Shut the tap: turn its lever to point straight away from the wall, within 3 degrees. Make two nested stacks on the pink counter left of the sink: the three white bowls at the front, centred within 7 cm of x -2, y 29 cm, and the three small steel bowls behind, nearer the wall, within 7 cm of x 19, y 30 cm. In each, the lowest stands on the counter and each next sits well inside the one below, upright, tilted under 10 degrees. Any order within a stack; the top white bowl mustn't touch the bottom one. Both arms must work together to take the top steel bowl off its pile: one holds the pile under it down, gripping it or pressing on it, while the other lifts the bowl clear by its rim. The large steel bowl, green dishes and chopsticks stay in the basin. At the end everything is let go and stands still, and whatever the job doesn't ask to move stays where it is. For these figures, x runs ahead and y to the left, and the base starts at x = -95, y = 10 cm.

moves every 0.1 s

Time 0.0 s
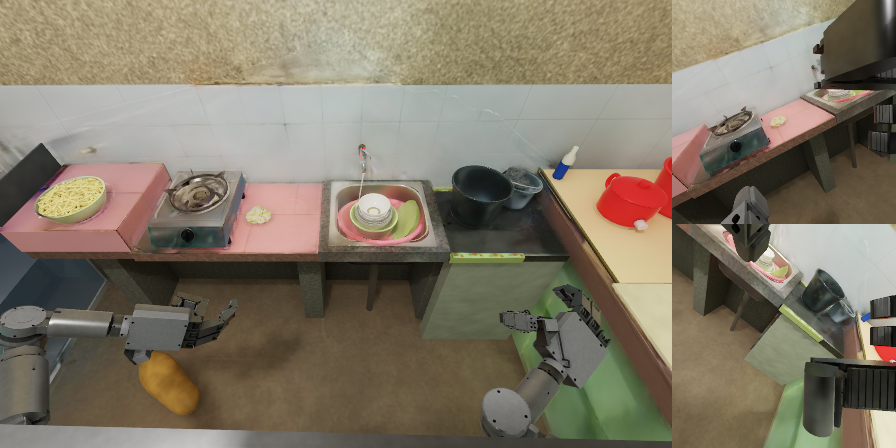C546 R612671338481567572402492482124e606636235 L409676349471546584595507530129e391632260 E500545

R500501501e500500500 B500500498
R499501502499499500500e500500499 L502503497
R497503504497497500500e501500498 L502503497
R495505507496496500500e500500498 L502501499
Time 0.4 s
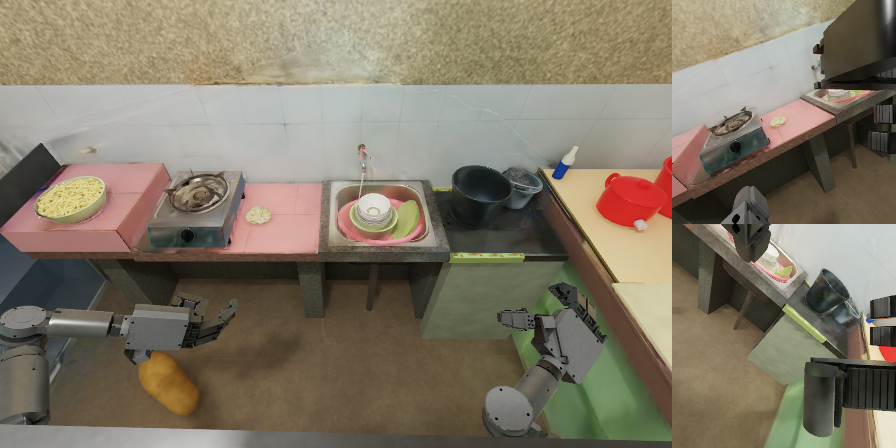C546 R611672340479569569403491479124e606636235 L409676349471546584595507530129e391632260 E500545

R494506509496494499500e500500498 L502501499
R493508510495492499500e502500497 L501502498
R491509511494491499500e502500498
R490509512493491499500e502500498
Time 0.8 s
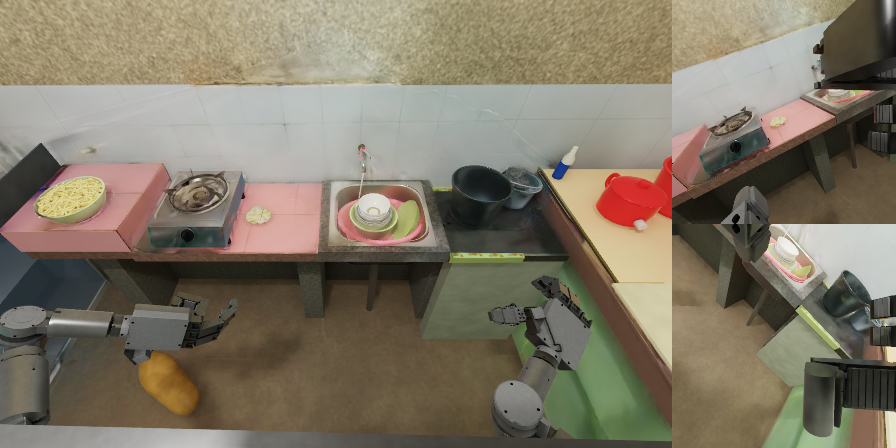C546 R607676345472576559406490468124e607636234 L409676349471546584595507530129e391632260 E500545

R489510513493489498500e502500498
R488509513493488498500e502499497
R486509511493487498500e503499497
R484508510493485497500e503499496
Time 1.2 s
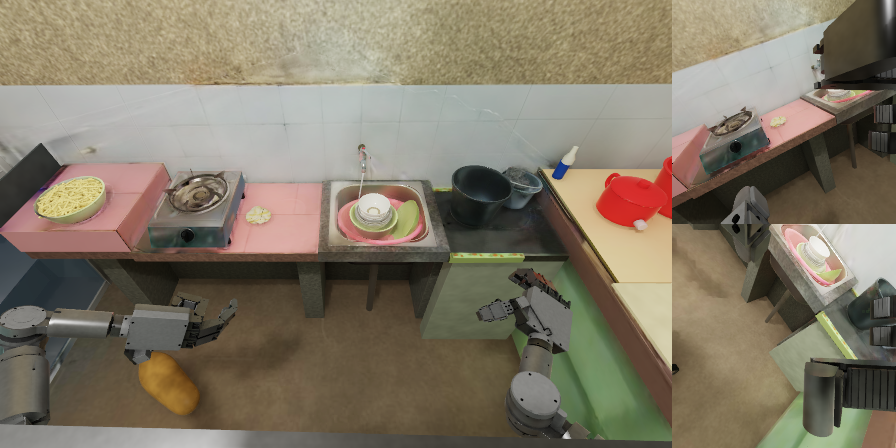C546 R602680351464583544414489451123e609636233 L409676349471546584595507530129e391632260 E500545

R484506509494485496500e503499496
R483504507495484497500e503499497
R483504505495483496500e504499496
R483502503496483496500e503499497
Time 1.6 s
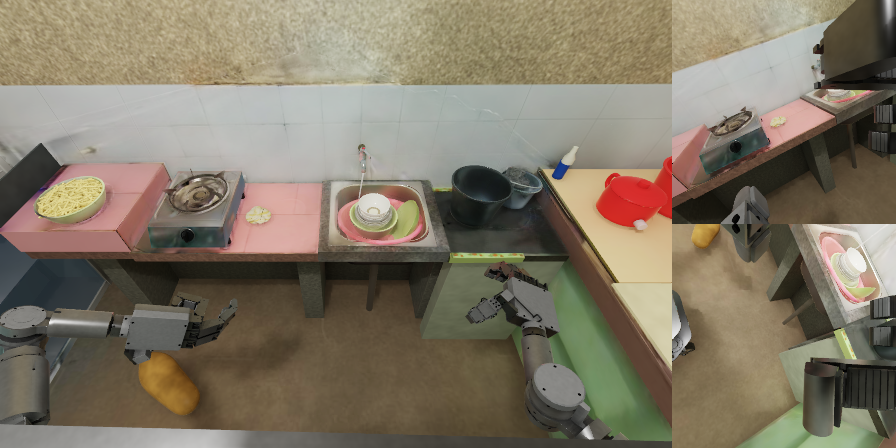C546 R594682354461588527428488432123e611635232 L409676349471546584595507530129e391632260 E500545

R482499501496482495500e503499496
R482498499497482495500e503499497
R482496497499482495500e503499497
R484494494500482494500e503499496
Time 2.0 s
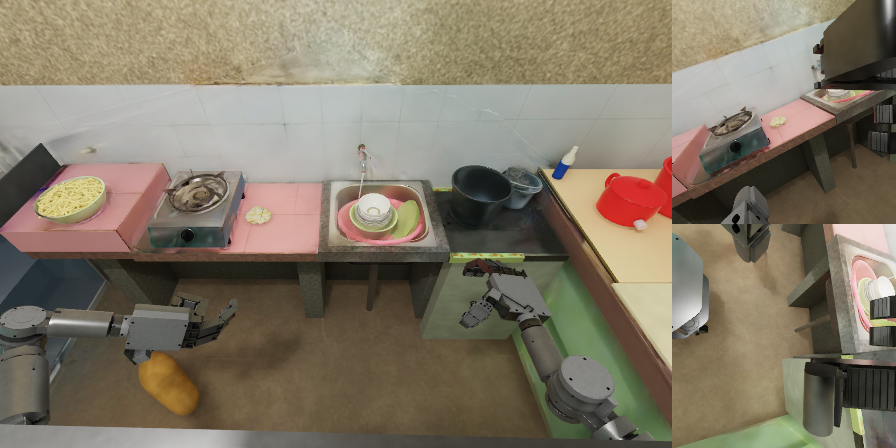C546 R586681354463592512449491414123e613635231 L409676349471546584595507530129e391632260 E500545

R485493492500482494500e503499496
R486492491501482494500e503499496
R486491489502483495500e503499496
R488491487503484495500e502499496
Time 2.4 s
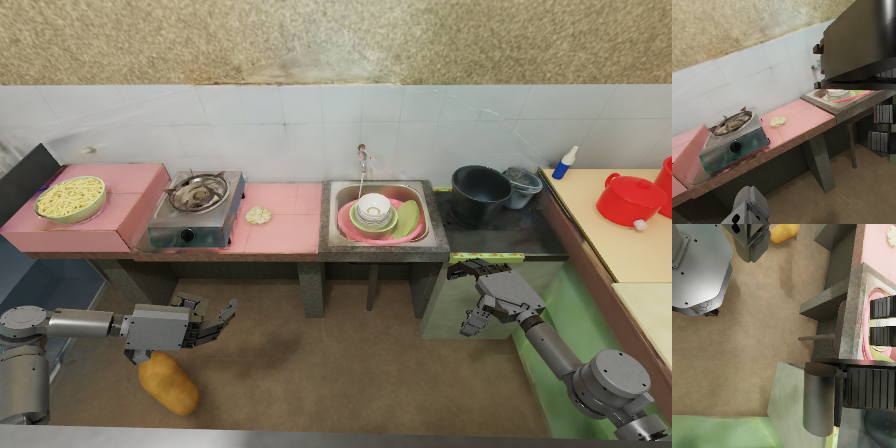C546 R580678350469595504473496404123e615634230 L409676349471546584595507530129e391632260 E500545

R490491486503484495500e496500495
R491492486504485493500e501499497
R492492486504486494500e502499497
R494492487503487495500e502499498
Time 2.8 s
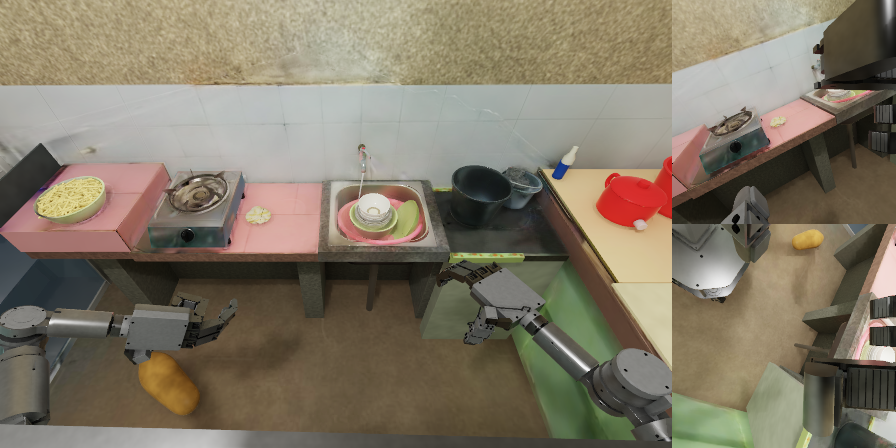C546 R576674344476597503496502400123e615634228 L409676349471546584595507530129e391632260 E500545

R495493487503489496500e501499498
R496494488504491496500e501499497
R497495490503492497500e501499498
R498496492502493498500e500500499
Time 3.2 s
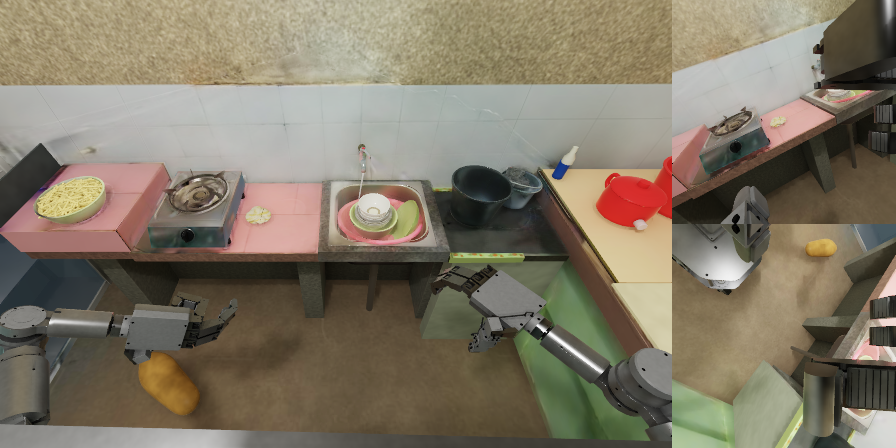C546 R574672339481598504510506401123e616633228 L409676349471546584595507530129e391632260 E500545

R499497494502496498500e499500498
R500498496e499500498
Re499500499
hold
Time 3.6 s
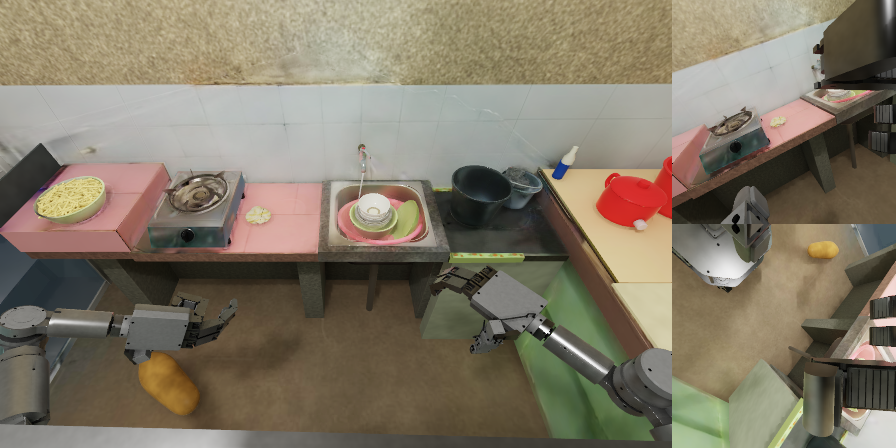C546 R574671338482598505513508401123e616633227 L409676349471546584595507530129e391632260 E500545

hold
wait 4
B505500500
B510500500
B515501499
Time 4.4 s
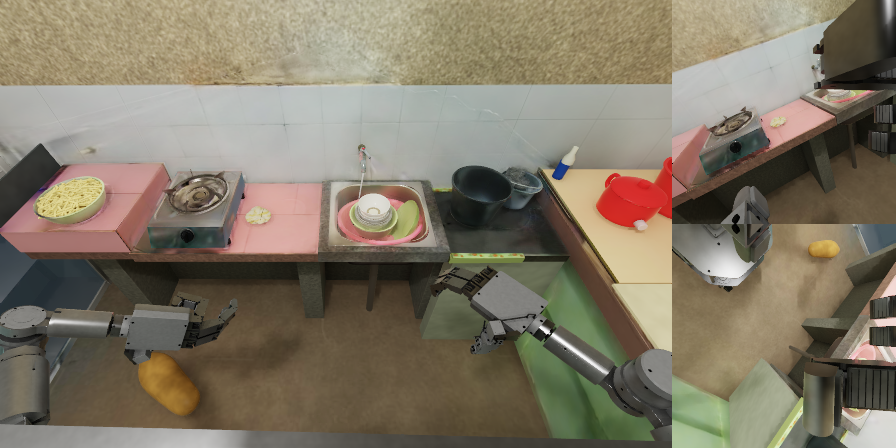C546 R574671338482598505513508401123e616633227 L409676350471546584595507530129e391632261 E500545

B518501499
B519501500
B519501500
B519501500
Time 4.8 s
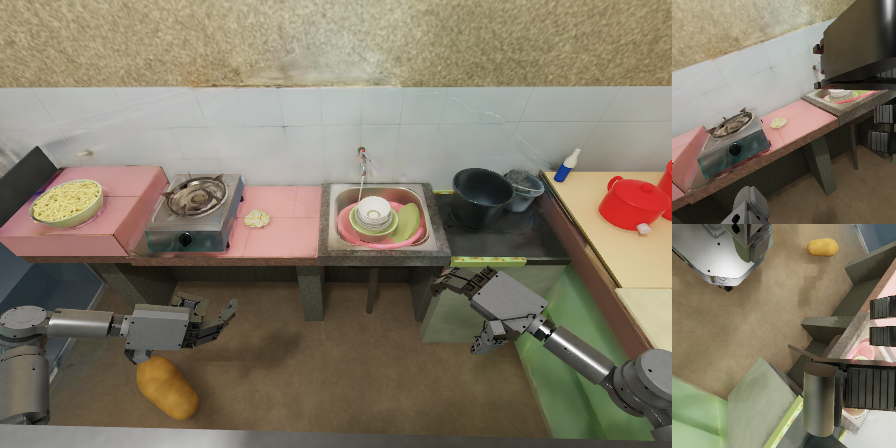C545 R579667342482598505513508401123e620629231 L414672355471546584595507529129e395628266 E500545

B519501500
B519501500
B519501500
B519502500
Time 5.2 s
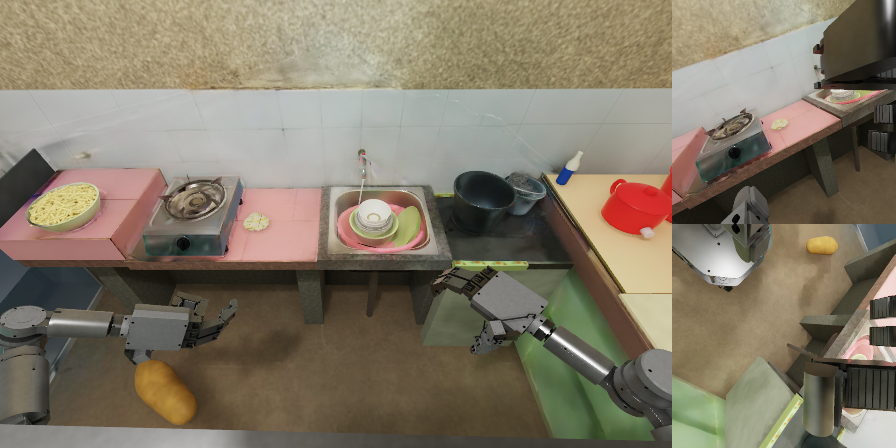C546 R573667339482598505513508401123e615629228 L408672350471546584595507529129e390628261 E500545

B520502499
B520502499
B520502500
B520501500
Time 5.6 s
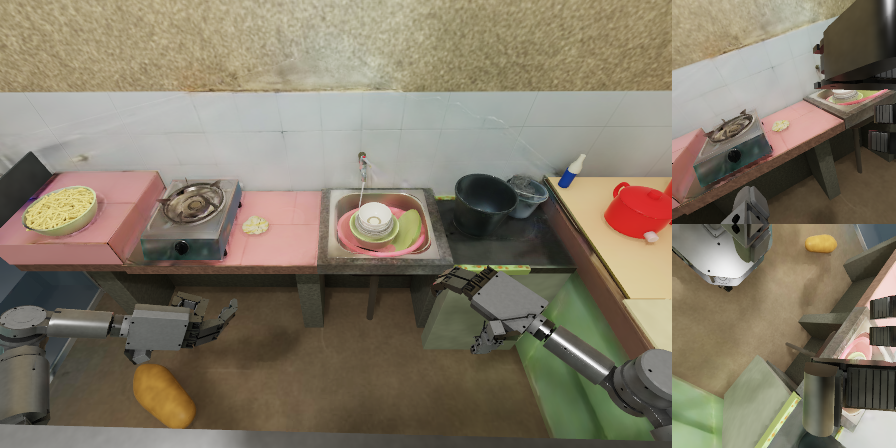C545 R575667338482598505513508401123e616629227 L410672351471546584596507529129e391628262 E500545

B519501500
B519501500
B519501500
B519502500
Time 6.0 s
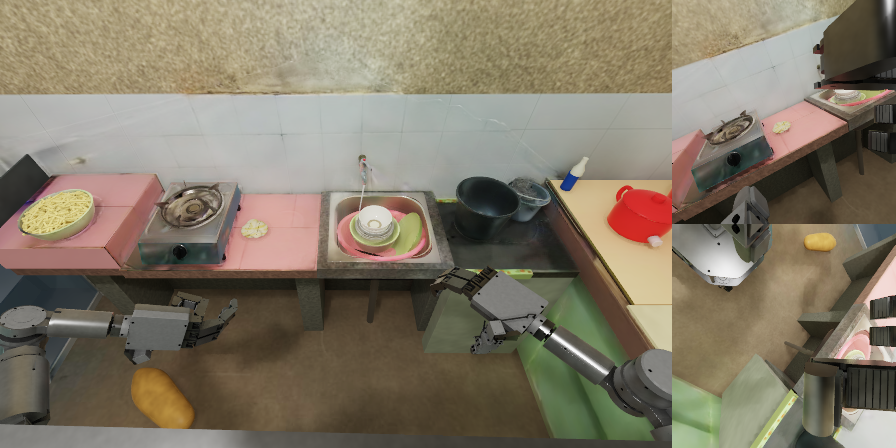C546 R573667338482598505514508401123e615630227 L408673349471546584595507530129e390628260 E500545

B519502500
B519502500
B520502500
B520501500
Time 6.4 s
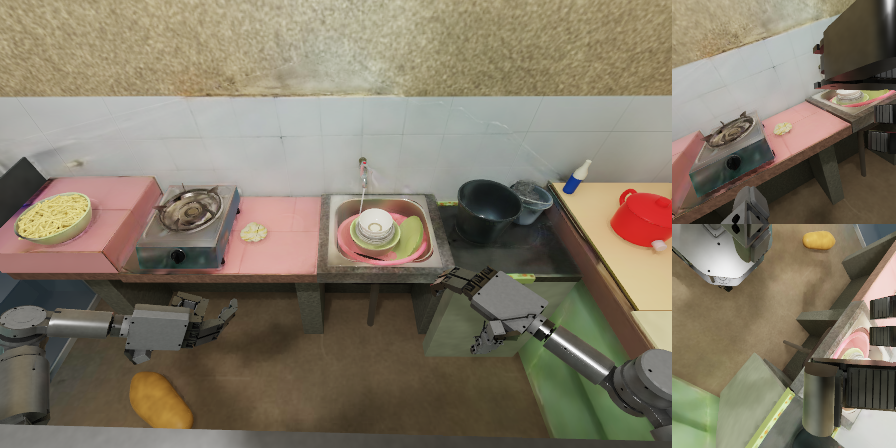C546 R573668336482598505514508401123e615630226 L408673347471546584595507530129e390629258 E500545

B520501500
B520501500
B519501500
B519502500
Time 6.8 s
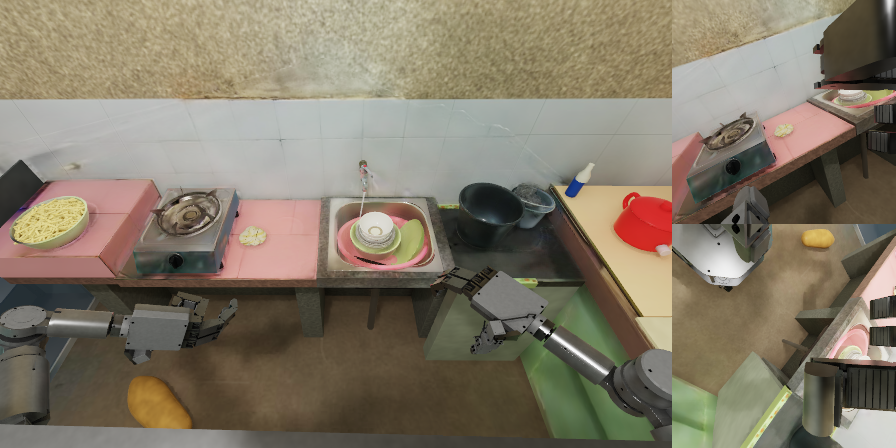C546 R573672337482598505513508401123e615634226 L408677350471546584596507529129e389633260 E500545

B519502500
B519502500
B519502500
B519501499
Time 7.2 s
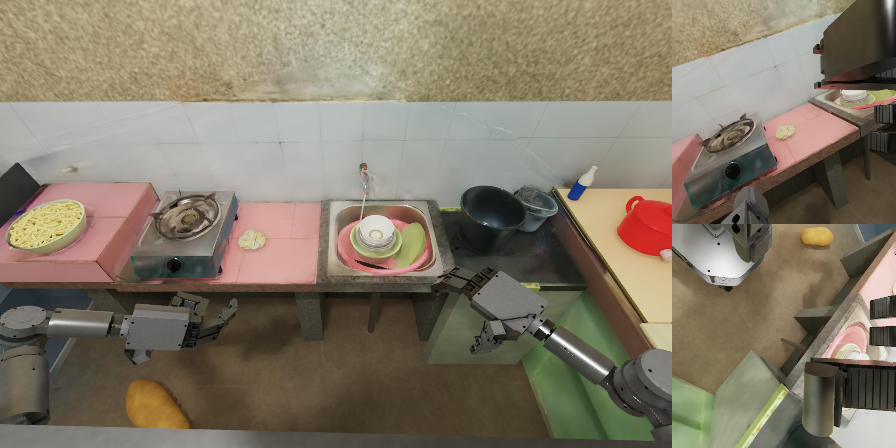C546 R572669337482598505513508401123e614632227 L407675349471546584595507529129e389630260 E500545

B519501499
B520501500
B520501500
B520501500
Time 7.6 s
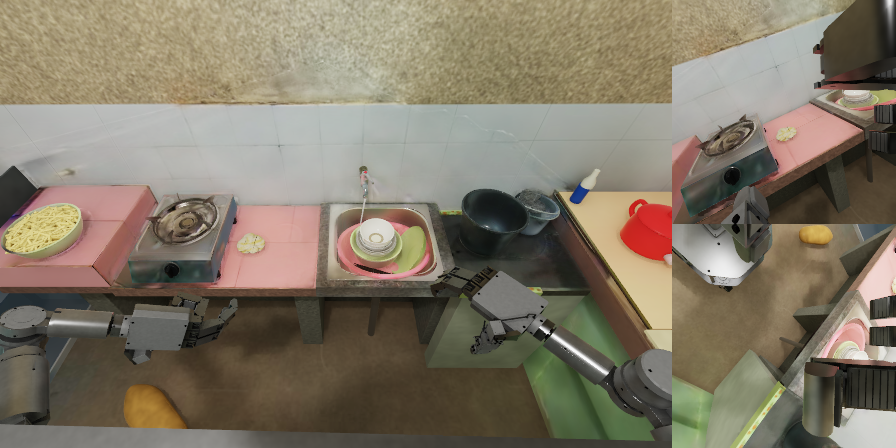C546 R573667340482598505514508401123e616630229 L408672351470546584595507530129e390628261 E500545

B520502500
B519502500
B519502500
B519502500
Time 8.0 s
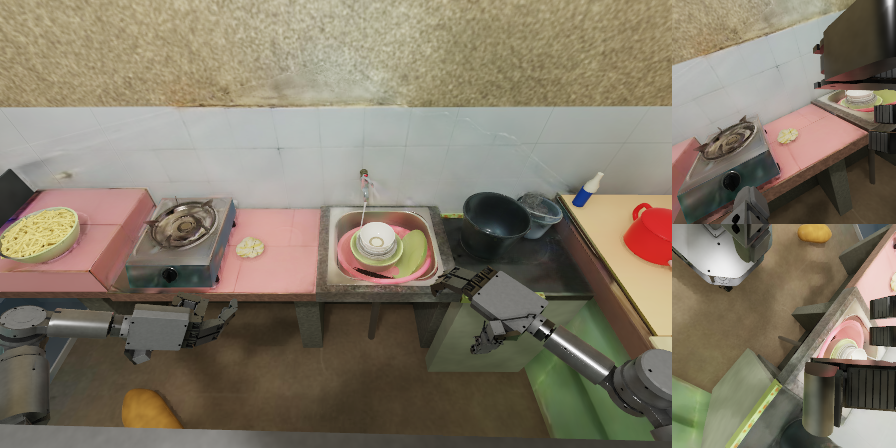C546 R573668340482598505514508401123e616630229 L408673350470546584595507530129e390629261 E500545

B519501500
B519501500
B519501500
B520501500
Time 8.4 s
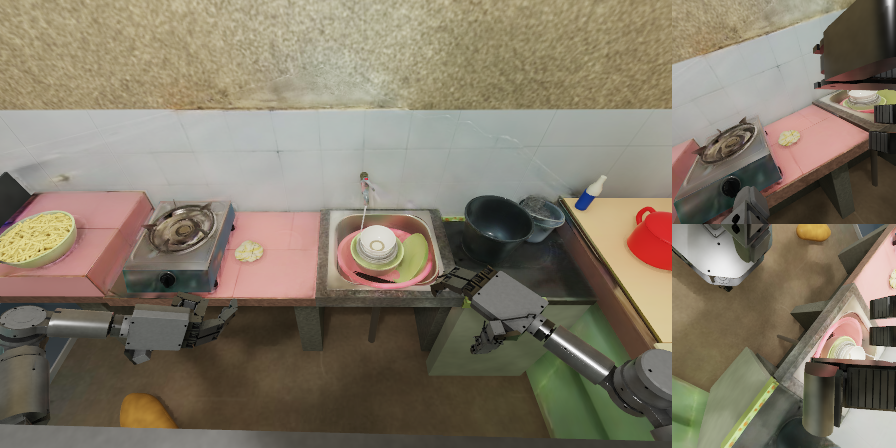C545 R575667342482598505514508401123e617629231 L410672353471546584595507530129e392628264 E500545

B520502500
B520502499
B520502500
B519502500
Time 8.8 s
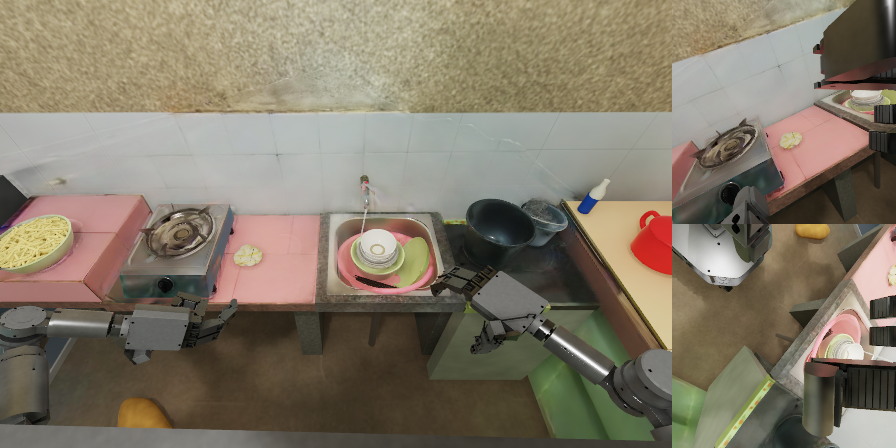C545 R574667341482598505515508401123e618630231 L409673350469546583595507531129e392628261 E500545

B519501500
B519501500
B519501499
B519501500
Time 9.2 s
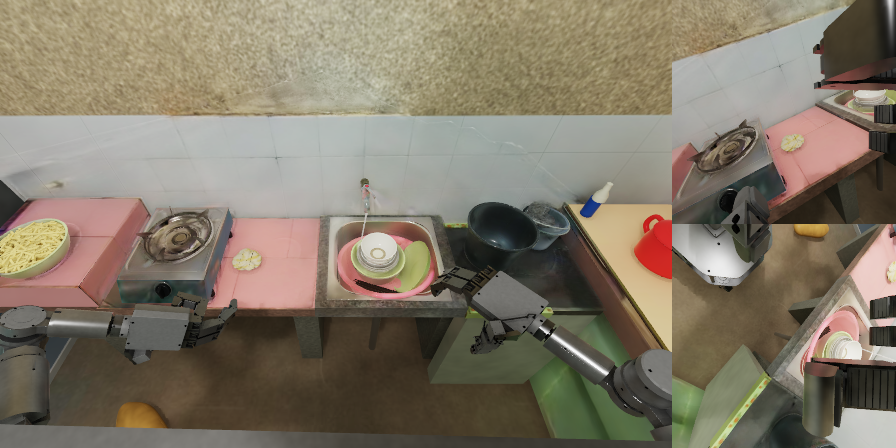C546 R574672339482598505513508401123e616635228 L409678351471546584595507529129e390633262 E500545

B519502500
B519502500
B520502500
B520501500
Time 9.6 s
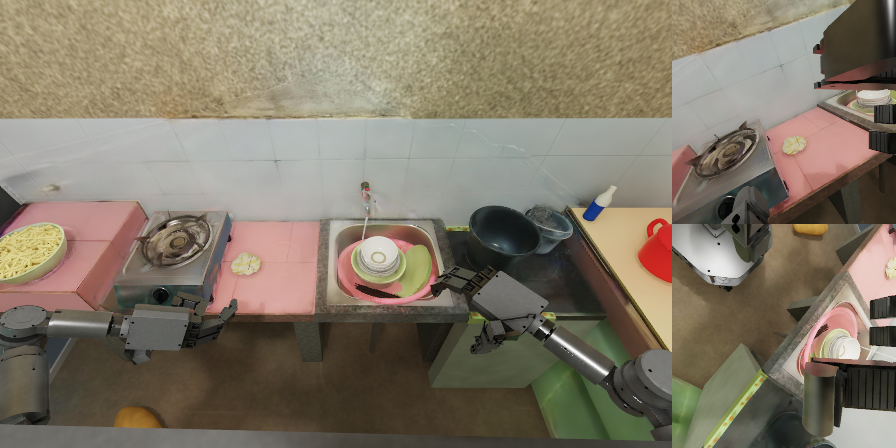C546 R570670336482598505513508401123e612632225 L405675348471546584595507529129e387631259 E500545

B520501500
B520501499
B519501500
B519502500
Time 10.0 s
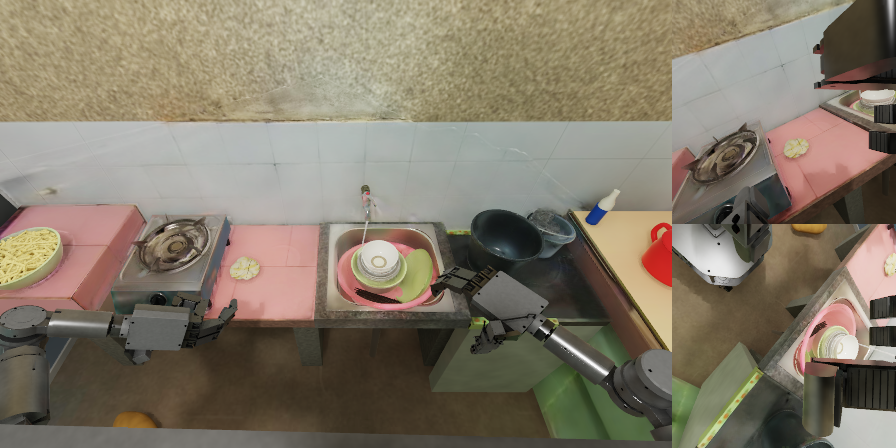C546 R569664338482598505513508401123e611626227 L405669350471546584595507529129e386625261 E500545

B519502500
B519502500
B519502500
B520501500
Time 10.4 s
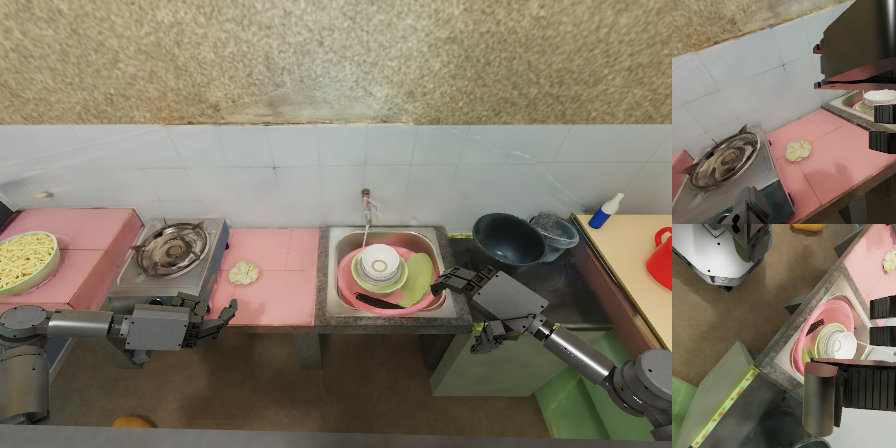C546 R572667339482598505513508401123e615629228 L408672351471546584595507529129e389628261 E500545

B520501499
B520501499
B519501500
B519502500
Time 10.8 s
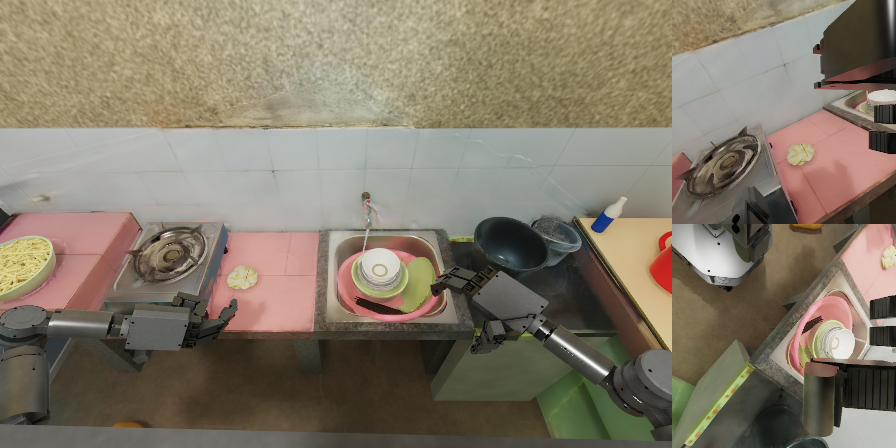C545 R572669339482598505513508401123e614632228 L407674351471546584595507529129e389630262 E500545

B519502500
B519502500
B520501500
B520501500
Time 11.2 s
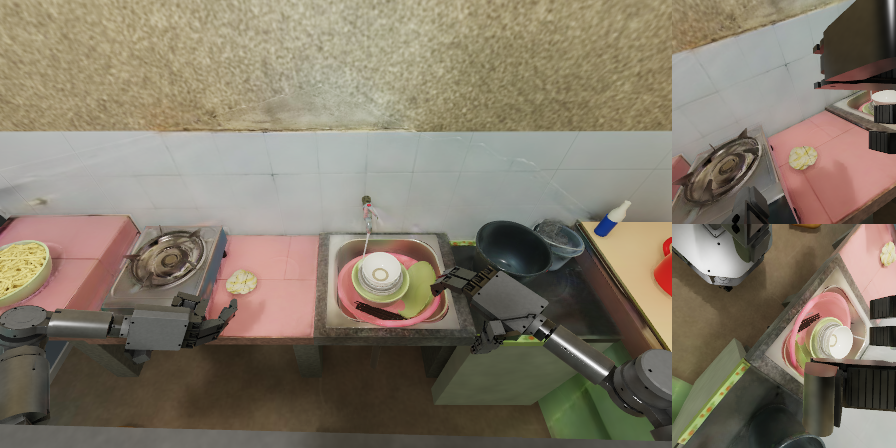C546 R572669338482598505513508401123e614631227 L408674350471546584595507529129e389630261 E500545

B520501500
B519501500
B519502500
B519502500
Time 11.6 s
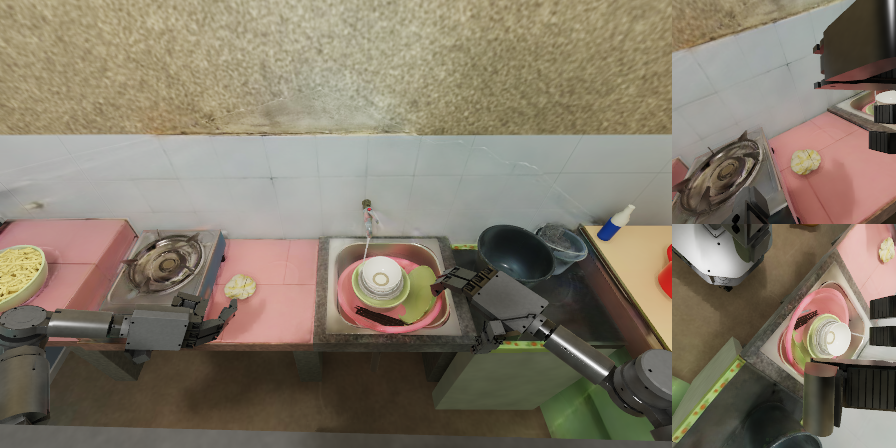C546 R570668336482598505514508401123e613630226 L405673348471546584595507530129e387629258 E500545

B519502500
B519502500
B519501500
B520501499
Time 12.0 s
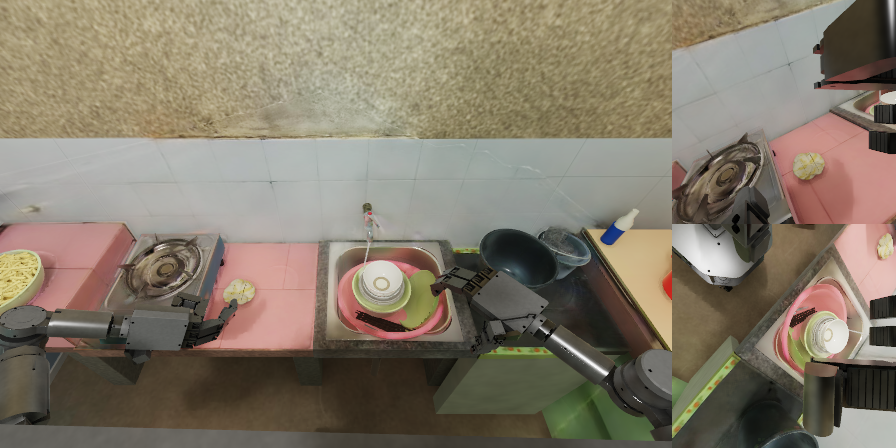C546 R572669336482598505512508401123e613631225 L407674349472546584596507529129e388630260 E500545

B520501499
B520501500
B520501500
B519502500
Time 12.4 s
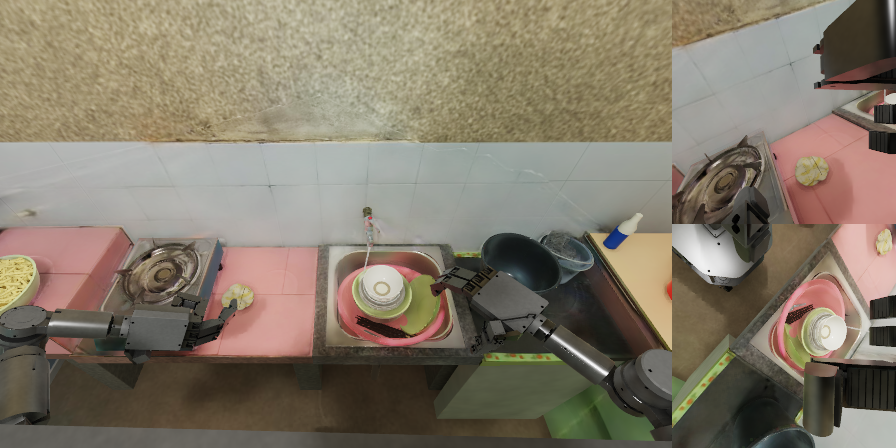C546 R573669338482598505513508401123e615631226 L408674350471546584595507529129e389629261 E500545

B519502500
B519502500
B519502500
B519501500
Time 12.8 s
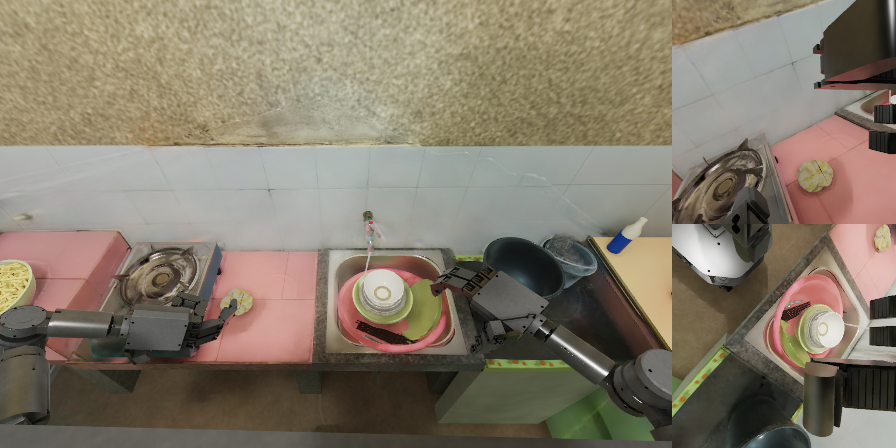C546 R566670334482598505513508401123e607632223 L401675347471546584596507529129e382631258 E500545

B519501500
B519501500
B520501500
B520502500
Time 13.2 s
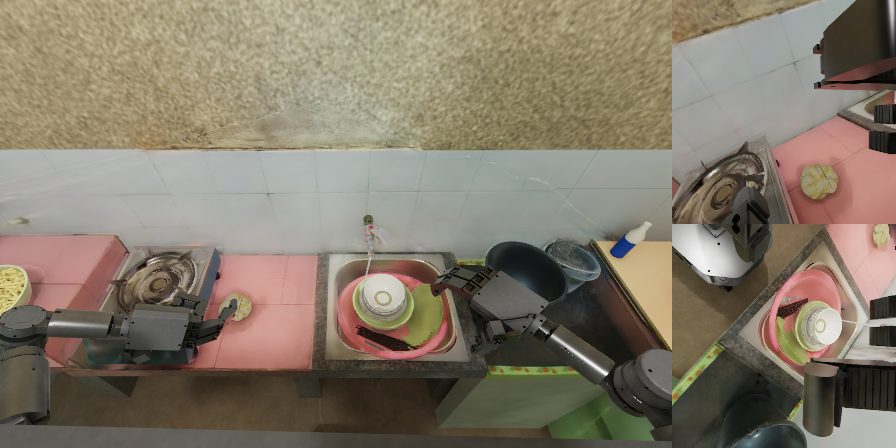C546 R573668339482598505513508401123e614630228 L408673351471546584595507529129e389629262 E500545

B520502500
B520502500
B519501499
B519501500
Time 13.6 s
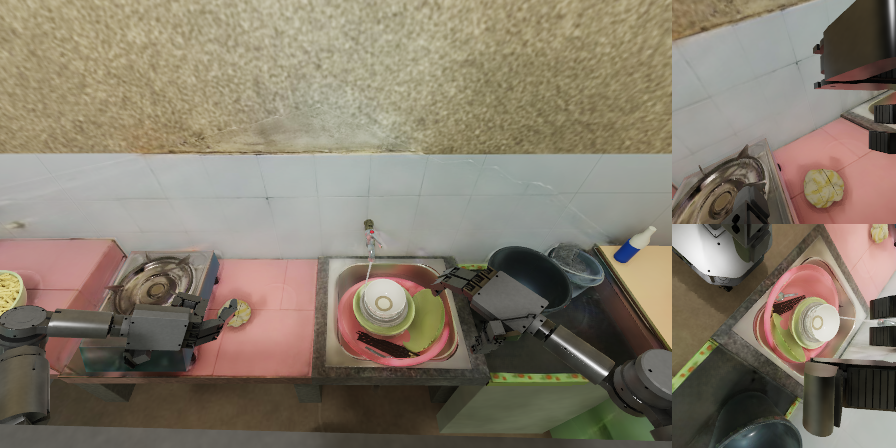C546 R575668342482598505513508401123e617630231 L410673354471546584595507529129e392629265 E500545

B519501500
B519501500
B519502500
B519502500
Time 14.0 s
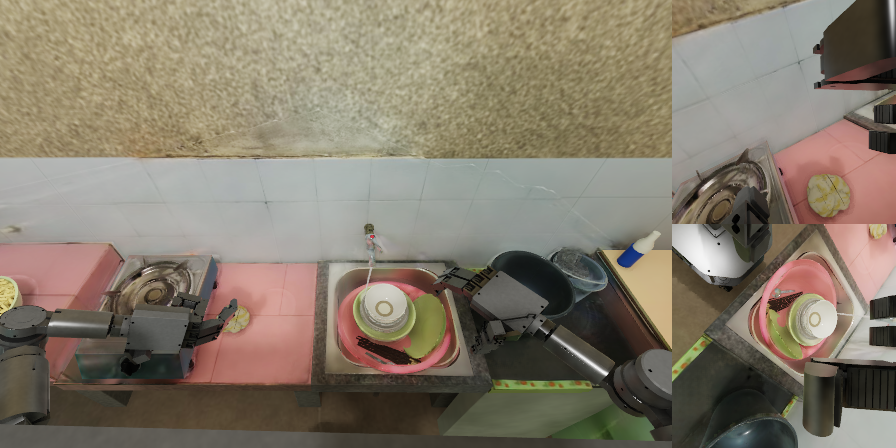C546 R573669336482598505514508401123e616631225 L408674346470546584595507530129e391630257 E500545

B520502500
B520501500
B520501500
B520501499
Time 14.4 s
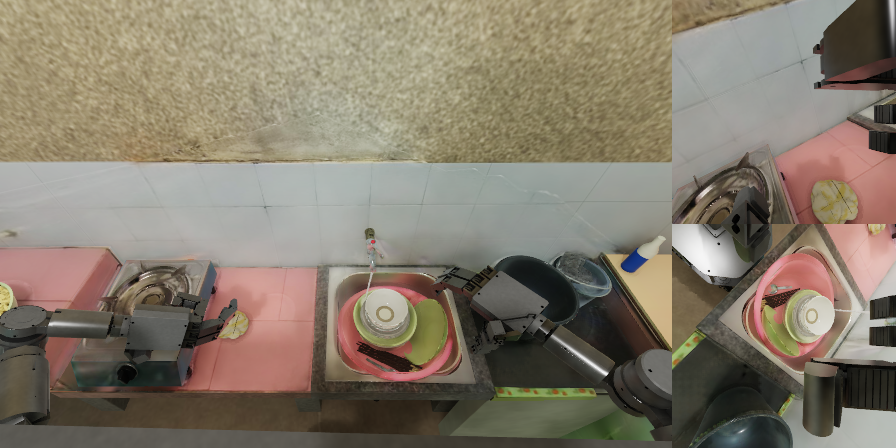C546 R575663341482598505514508401123e618626231 L410668352471546584595507530129e392624263 E500545

B519501499
B519502500
B519502500
B519502500
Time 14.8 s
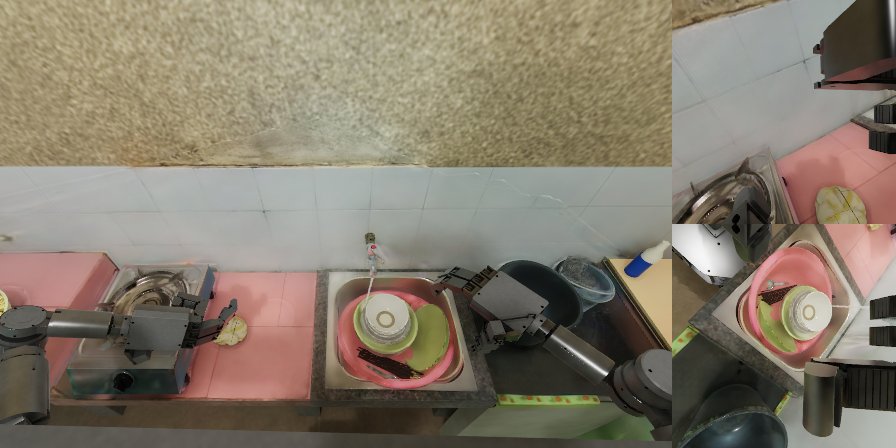C547 R571670337482598505515508401123e615633227 L406675347470546583595507531129e389631257 E500545

B519502500
B519501500
B519501500
B520501500
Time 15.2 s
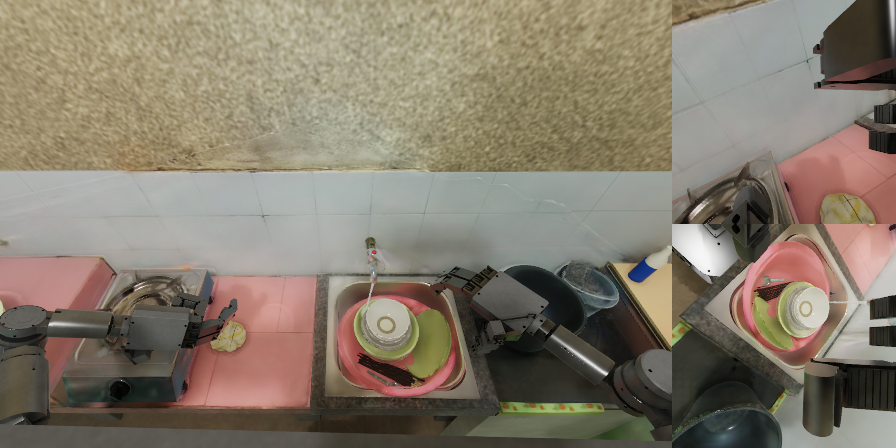C545 R572668343482598505514508401123e614630232 L407673354471546584595507530129e389629265 E500545

B520501500
B520501500
B520502500
B519502500
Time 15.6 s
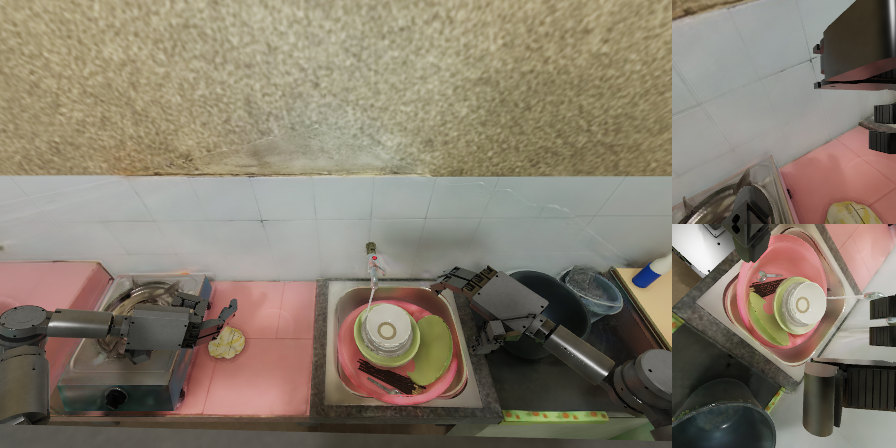C546 R571668340482598505513508401123e613630229 L406673352471546584595507529129e388629262 E500545

B519502500
B519502499
B519501500
B519501500
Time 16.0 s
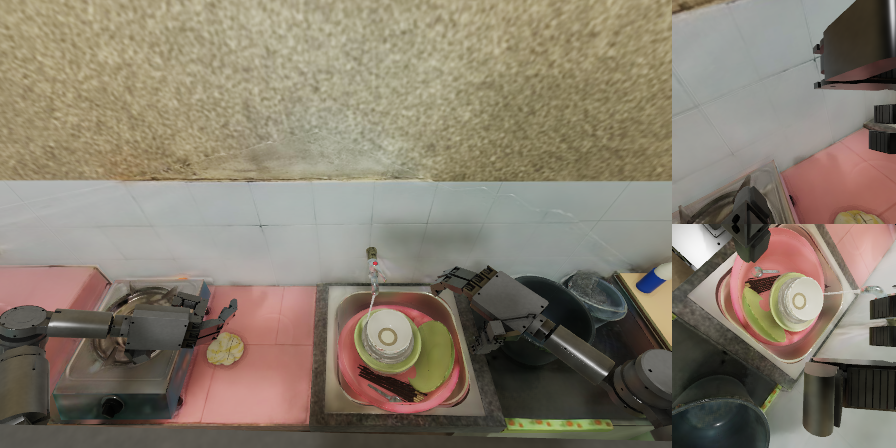C546 R572667339482598505514508401123e615629229 L407672349470546584595507530129e389628260 E500545

B520501500
B520501500
B520502500
B519502500
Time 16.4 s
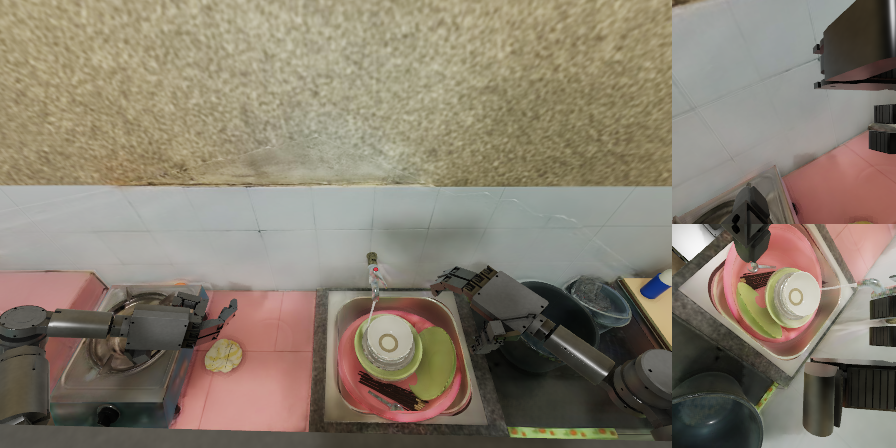C546 R573669339482598505513508401123e615631228 L408674351471546584595507530129e389630261 E500545

B519502500
B519501500
B519501500
B520501500
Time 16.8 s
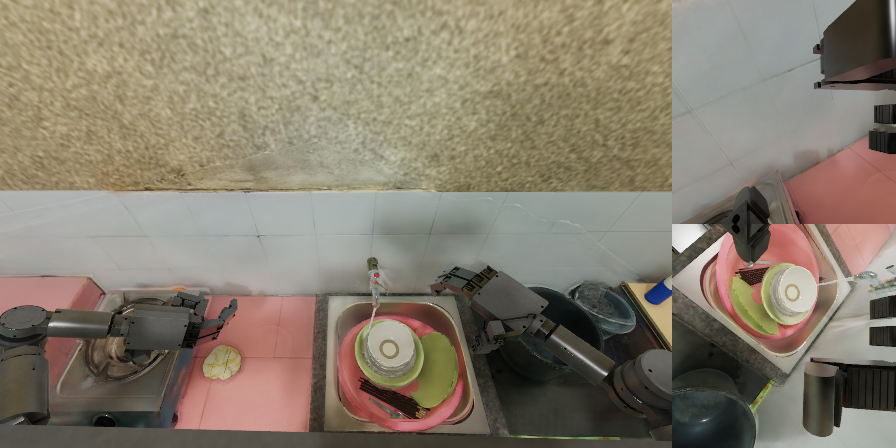C546 R571670343482598505513508401123e613632232 L406675355471546584595507529129e388631266 E500545

B520501500
B520502499
B519502499
B519502500
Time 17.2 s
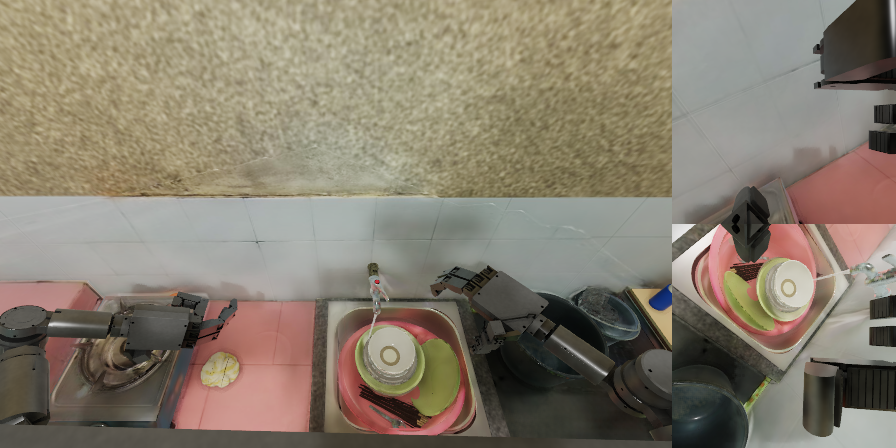C546 R572667339482598505514508401123e615629228 L407672350471546584595507530129e389628261 E500545

B519501500
B519501500
B519501500
B519501500
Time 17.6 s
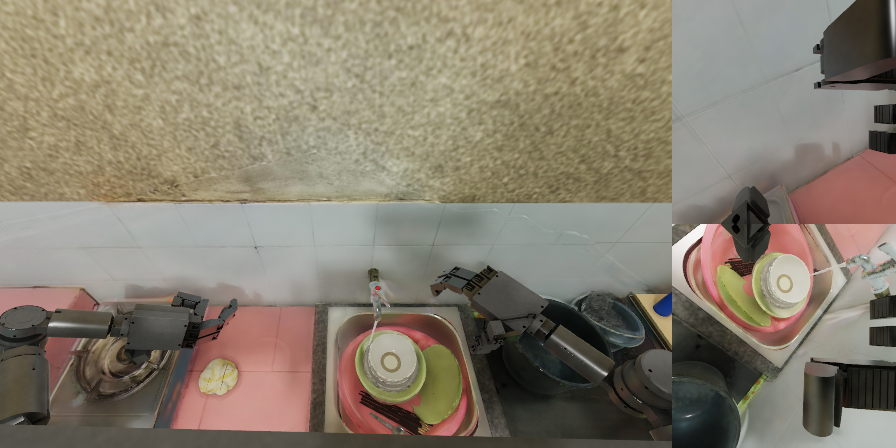C545 R570666339482598505513508401123e612629228 L406672352471546584595507529129e387627263 E500545

B515501500
B510501500
B505501500
hold
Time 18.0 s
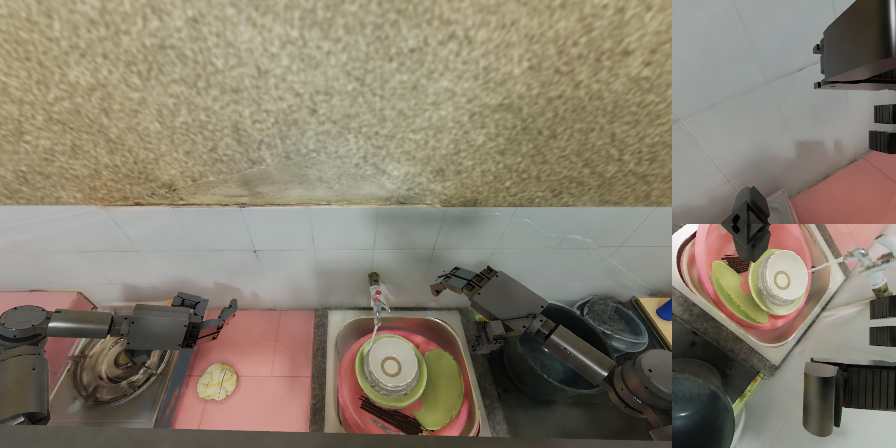C546 R569665337483598505512508401123e610627226 L404670350472546584596507528129e385626261 E500546

hold
hold
E500576
E500576
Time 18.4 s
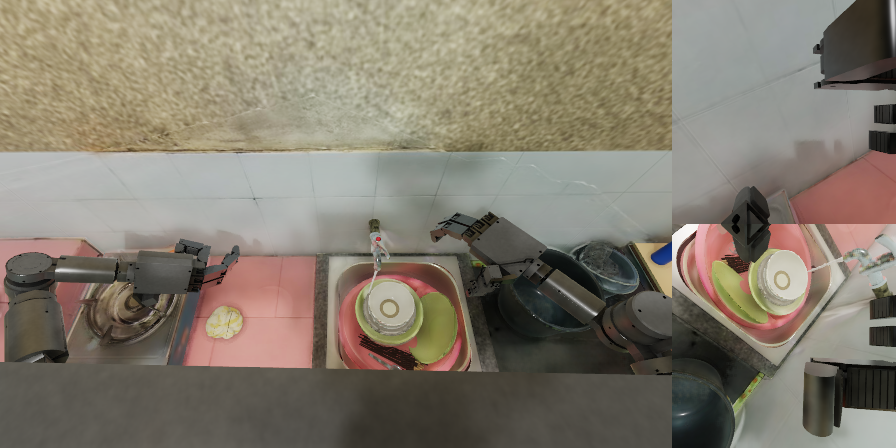C555 R575664340482598505514508401123e618627229 L410669351470546584595507530129e393625261 E500555

E500530
hold
hold
hold
R493503501500496500493 L500497499498498498495
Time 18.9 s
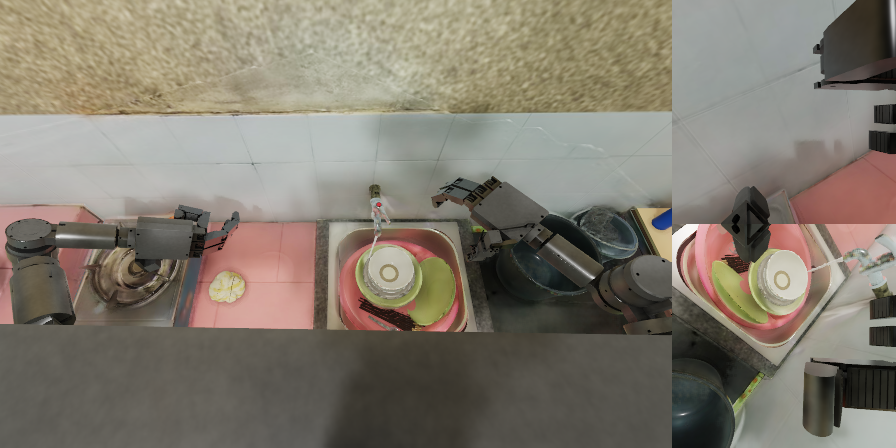C561 R570664336483598505515508401119e613626227 L406669347470547583595507530126e388625258 E500560

R487506502500492500493 L500493498495496497495
R477509504500488500483 L501487496492493495500
R469512505500484500480 L501483495489491492500
R466513505500482501487 L501481495489491491500
